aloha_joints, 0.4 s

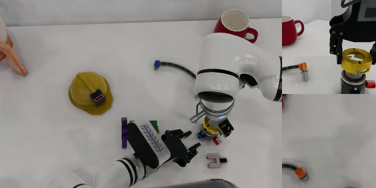R joints 61 94 -140 -86 56 92 137, 327 -183 94, 11 -22 -97, -90 -43 -1, 50. L joints -33 -116 160 62 -74 8 34, 303 -127 39, 37 -78 -50, -90 -43 0, 29. Camera 98 21 775, 43 -5 -90, -12 -99 0
[-0.579, -2.033, 2.798, 1.078, -1.292, 0.134, 0.596, 0.48, 1.069, 1.642, -2.444, -1.505, 0.975, 1.608, 2.384, 0.80]

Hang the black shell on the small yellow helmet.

[-0.627, -2.072, 2.833, 0.996, -1.203, 0.180, 0.458, 0.48, 1.069, 1.642, -2.444, -1.505, 0.975, 1.608, 2.384, 0.61]
